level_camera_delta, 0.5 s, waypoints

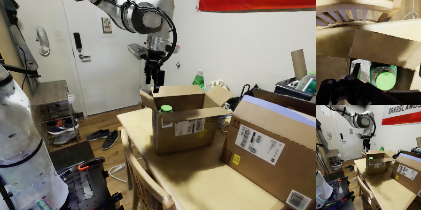R -19 272 650, -12 99 3, -40 -7 91, 84. Camera 602, 1 48 88, 100 -3 0

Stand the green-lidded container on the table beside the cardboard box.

R525512509500524509491
